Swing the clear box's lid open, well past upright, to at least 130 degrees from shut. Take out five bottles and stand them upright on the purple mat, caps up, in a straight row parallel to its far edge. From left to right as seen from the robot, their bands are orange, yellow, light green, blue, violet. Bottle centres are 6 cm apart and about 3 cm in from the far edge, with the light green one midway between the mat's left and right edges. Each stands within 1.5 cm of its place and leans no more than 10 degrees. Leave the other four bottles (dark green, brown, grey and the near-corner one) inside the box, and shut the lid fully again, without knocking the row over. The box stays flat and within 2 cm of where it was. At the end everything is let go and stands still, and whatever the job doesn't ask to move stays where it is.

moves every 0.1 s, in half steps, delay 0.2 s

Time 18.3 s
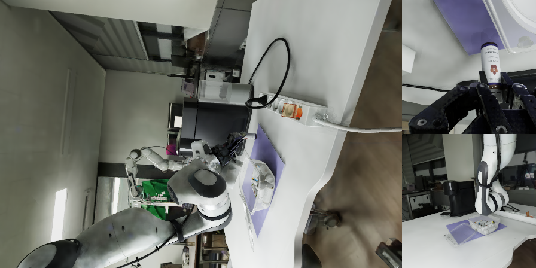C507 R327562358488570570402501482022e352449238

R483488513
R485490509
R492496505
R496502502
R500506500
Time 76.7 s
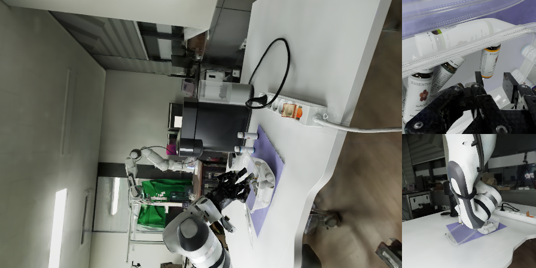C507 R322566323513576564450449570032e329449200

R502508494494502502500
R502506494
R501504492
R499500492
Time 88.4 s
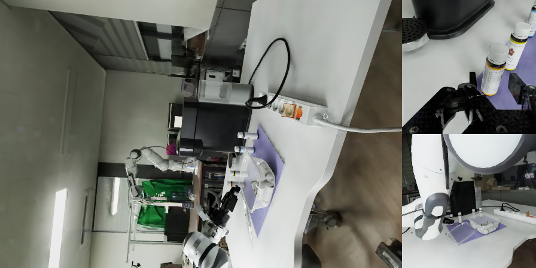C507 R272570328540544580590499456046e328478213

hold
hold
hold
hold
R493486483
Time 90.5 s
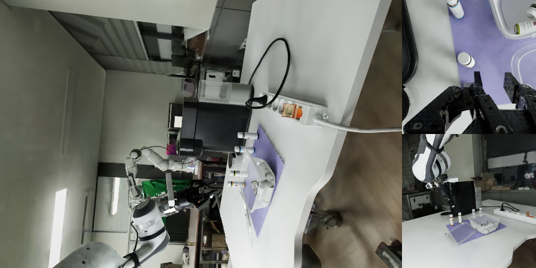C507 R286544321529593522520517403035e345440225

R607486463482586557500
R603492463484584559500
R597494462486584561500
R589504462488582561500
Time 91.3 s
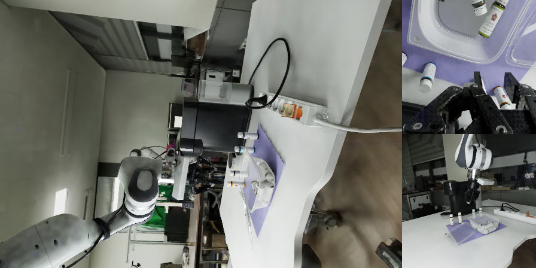C507 R310546321472596505434484426035e370420230

R540566477492550554500
R525572484495538544500
R513580491498528536500
R504586494501516522500
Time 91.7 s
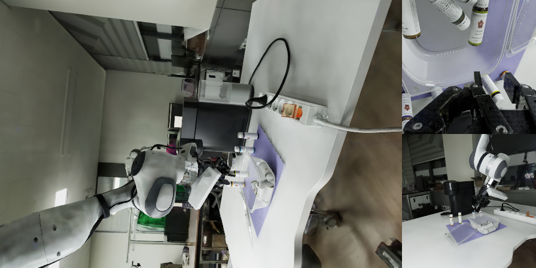C507 R315554318445583513424457451035e380421236

R496588498501506510500
R492564503
R492540505
R493518508
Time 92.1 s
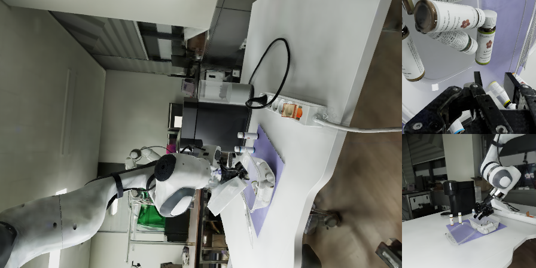C507 R316565317438577515425449458035e385426243

R499506508506498498500
R504504506506498498500
R506506502
R504508500
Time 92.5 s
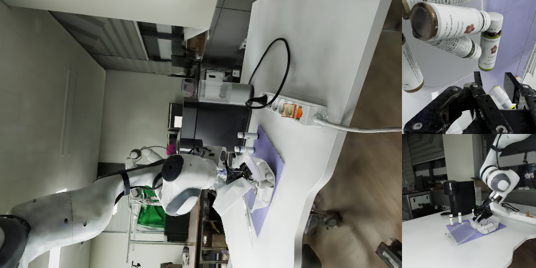C507 R315567317438577516425449458035e385429245

R504508498
R502506498
hold
hold
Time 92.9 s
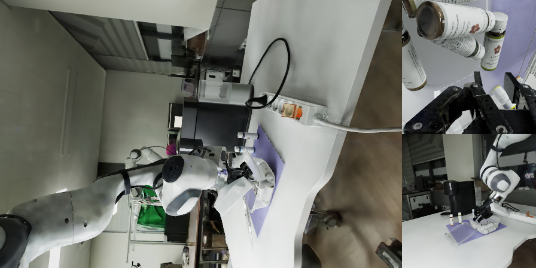C507 R316567317439577517425450456035e385429245

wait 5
R494506500
R488514497
R484520495
R484526495
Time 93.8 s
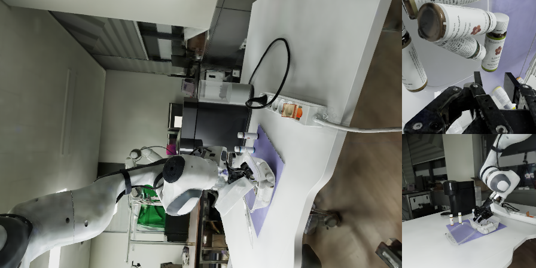C507 R315568317438577517425450456035e385430245

R484528495
R484530495
R486526495
R490522495
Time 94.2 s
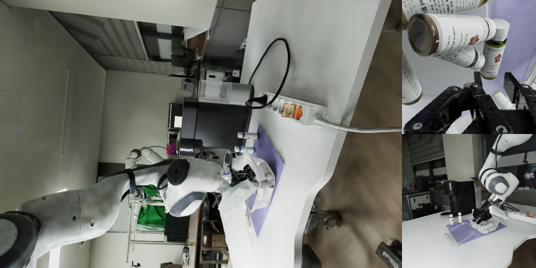C507 R313571316438577517426449456035e384432247

R494514498500500498491
R496510500500500498491
R498508500500500498494
R500508500
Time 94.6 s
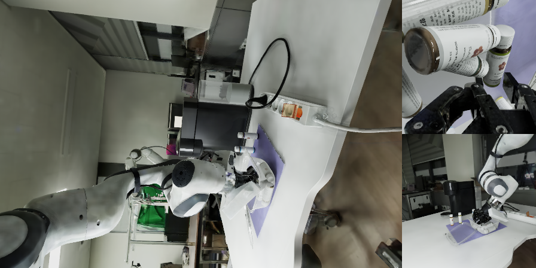C507 R313573316438577517426449457026e384434248

R500506500
R500506500
R500506500
R500506500
R500506500500498498474
R500506500500498498474
R502506500500500498477
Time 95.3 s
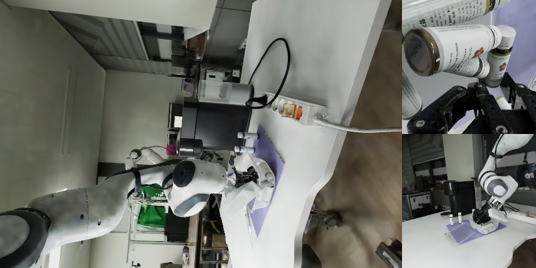C507 R312574316438577517425449457025e384434248

R504506498500500498479
R504506498500500498479
R504506498500500498479
R504506498
R504506498
R504506498
R504506498
R506492496
R509478493
R511452489
R513426485
R515402483492508505490
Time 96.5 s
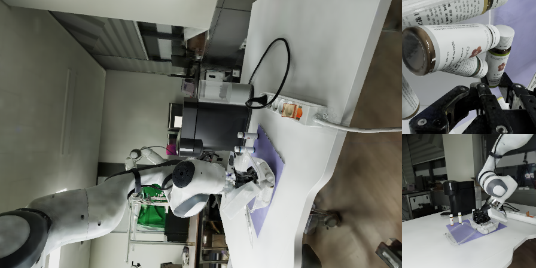C507 R312573316438577517425450456022e384433247

R515384481481518513490
R519376479468530524490
R524372478460536533490
R539378481447548541490
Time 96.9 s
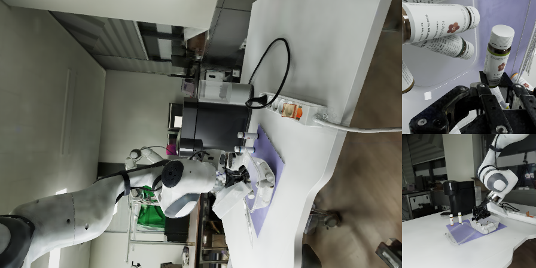C507 R312562318437575519424445465022e385427243

R551384485437556546490
R565402492430562549490
R570418497427564549490
R578436503425564549490
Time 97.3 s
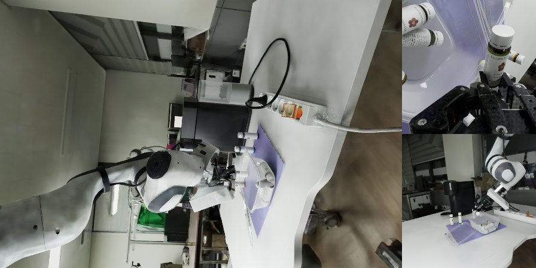C507 R318549320428567520432426502022e392420239

R582450510423564549490
R585460516423566547490
R589466520423568547490
R591474522423568547490
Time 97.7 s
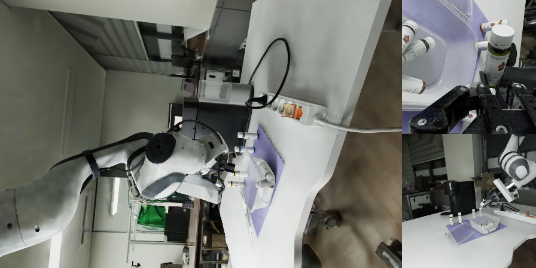C507 R331544325422558524459423549022e399418237

R591478524425570547490
R586490526427572547490
R582500526429572547490
R573520521432574550490
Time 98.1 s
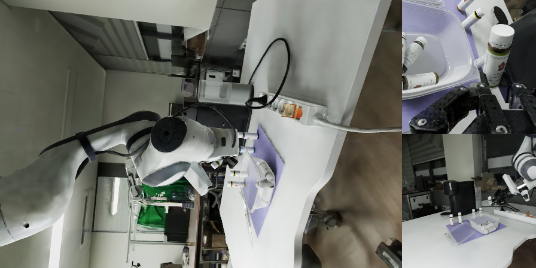C507 R347544332422552535498442582022e405418238

R567534519436578552490
R553560510444576550490
R542580503451572547490
R526588498461560541490
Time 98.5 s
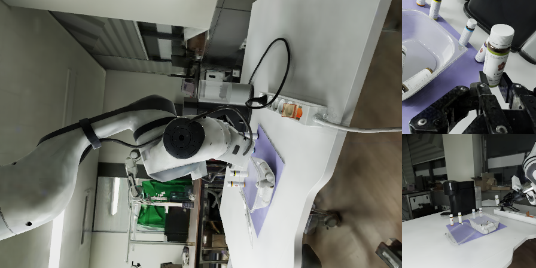C507 R358550337429549550542472586022e409422241

R514586495469550536490
R508570495480534527490
R504552496491520519490
R504532498499510514490
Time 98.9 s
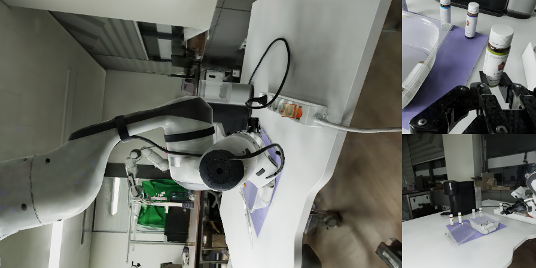C507 R362566335437549560567495574022e411429247

R504520500501506510490
R502504504503504510490
R500492506503502508490
R497482508505502508490
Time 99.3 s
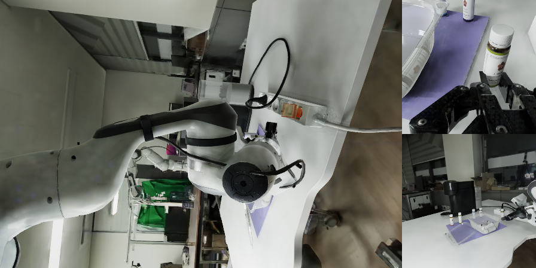C507 R363573333438549561570499572022e412434250

R497478508505502508490
R497478508505502508490
R498478506503502508490
R500482504504502506490
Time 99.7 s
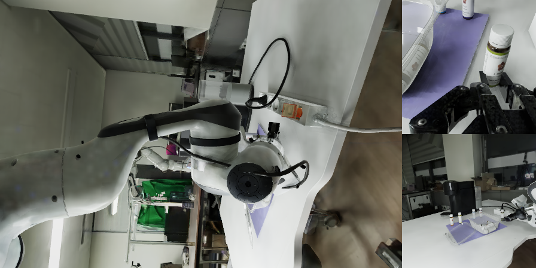C507 R363573334438548562570499571022e412435251

R502486500
R502490498
R500492494
R499494492
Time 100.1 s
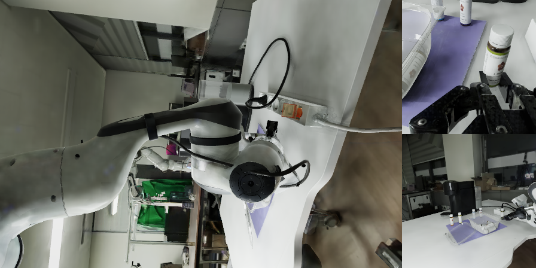C507 R363572335437545563571499571022e413435250

R496494494
R498494496
R498494498
R498494498
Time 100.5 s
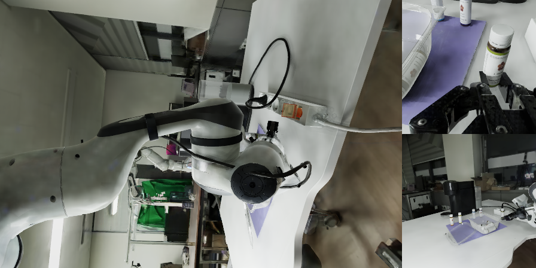C507 R363572334437545563571500571022e413435250

R498496498
hold
hold
hold
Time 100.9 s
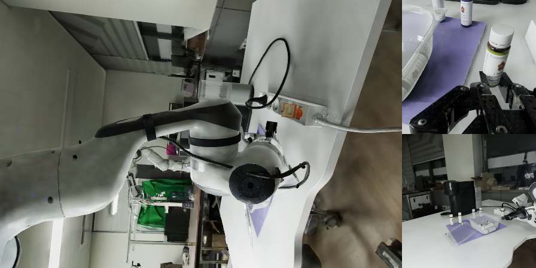C507 R363571334437545563571499571022e413434250

hold
R500508502
R500516502
R500522502
R500528502
R500532502
R500532504
R502528506
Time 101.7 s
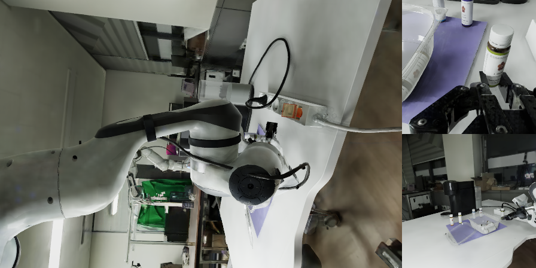C507 R363572333437545563571500571022e413434250

R501524510
R501520512502500500524
R501520512502500500524
R501520512502500498524
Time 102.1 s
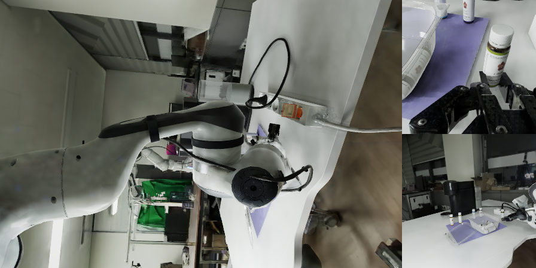C507 R362573333437546563571501571022e413435251

R503520510502500498515
R501516508502500498506
R500512504
R498506502
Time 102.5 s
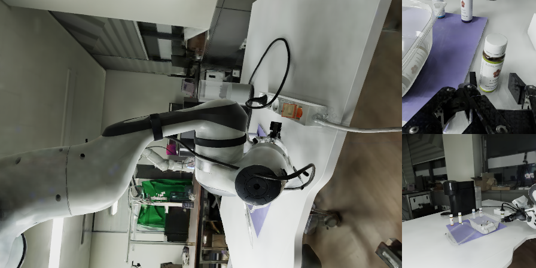C507 R363574334437545563571501570046e413436251

hold
R498496498
R498496498
R500496498
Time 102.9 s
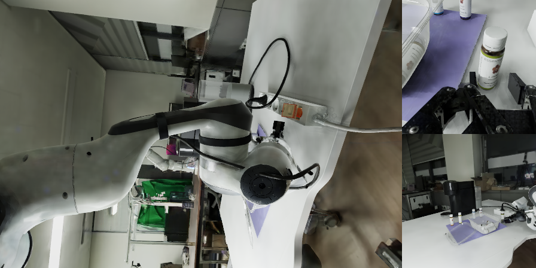C507 R363576334437545563571500571045e413438252

R502496498
R513484487
R522472475
R531446462
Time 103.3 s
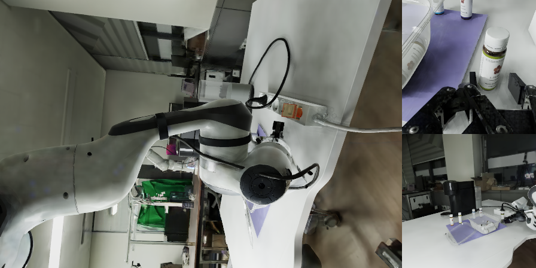C507 R363576334437545563571499571045e413437252

R537420450
R533408452486500493500
R525402458475502484500
R510396467460504471500
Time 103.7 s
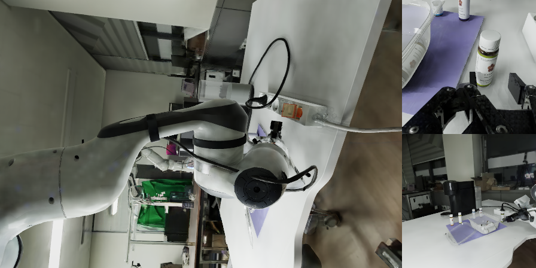C507 R367570332439546564572498570045e412431248

R496388476451506461500
R485418485455504461500
R484452495464506464500
R490504501478506476500
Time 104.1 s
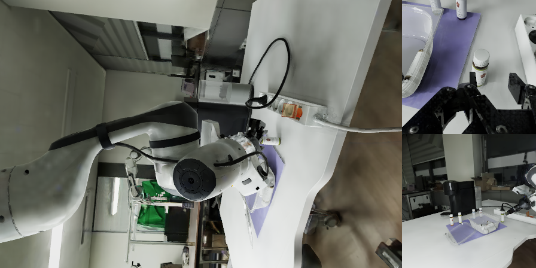C507 R368558329449567554572500569045e407420240

R497548508485504487500
R509554509490504495500
R517548511492504497500
R519532511494504498500
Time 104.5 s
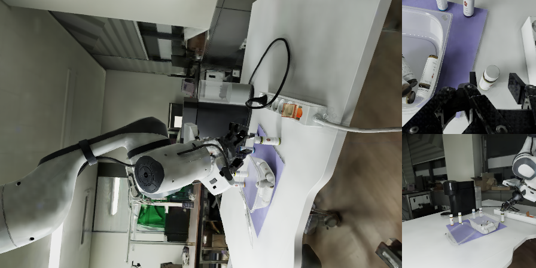C507 R364557329455575549573499568045e401417237

R513516511
R509506509
R509502509
R510504505
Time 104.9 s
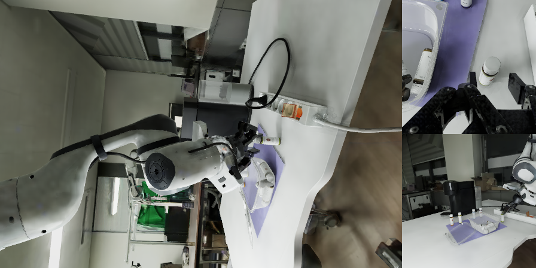C507 R365560330455576548574500568045e401420240

R506504502
R502504500
hold
hold
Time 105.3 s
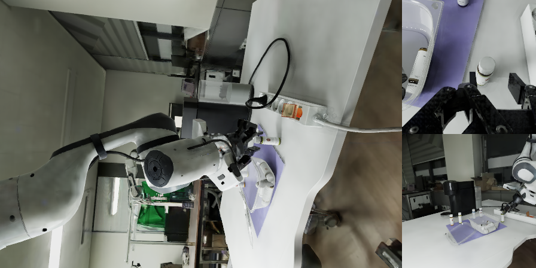C507 R366561331457577548574500567045e402420240

hold
hold
hold
hold
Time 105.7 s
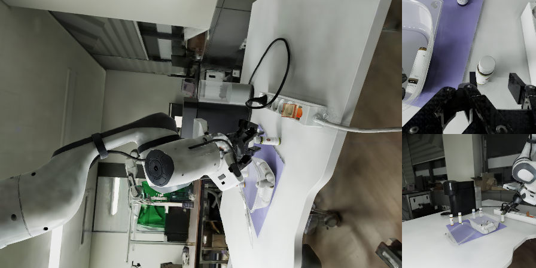C507 R366561330457577547574500567045e402421241

R494506504
R485512509
R481520515
R477526516
R479530519
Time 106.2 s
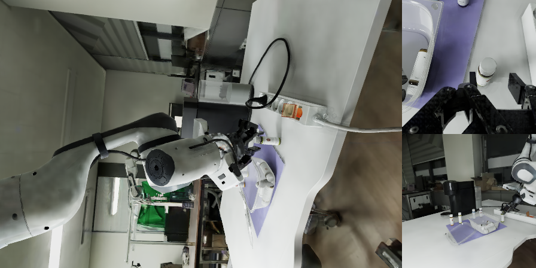C507 R365561331456576547574501567045e402422242

R479532521
R487526515
R493518508
R500510504
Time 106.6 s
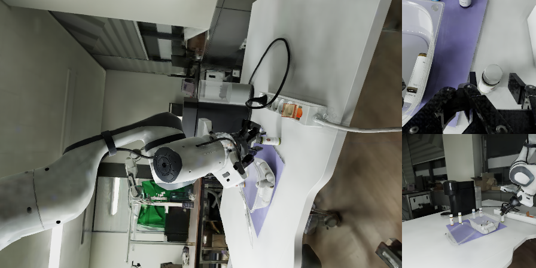C507 R362565333455576547574502568045e401425244

R502504502
R502502502
R502500502
R502502502504500496460
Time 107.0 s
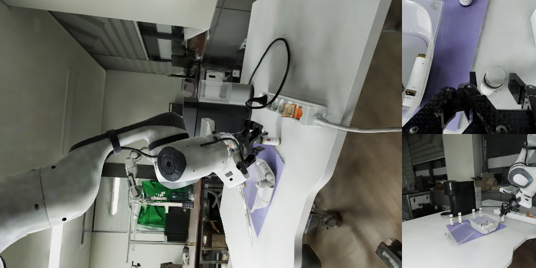C507 R361566333455577546574502567045e401426245

R502502502504500496460
R502500502502498496460
R500500502502498496468
R502498502502498498477
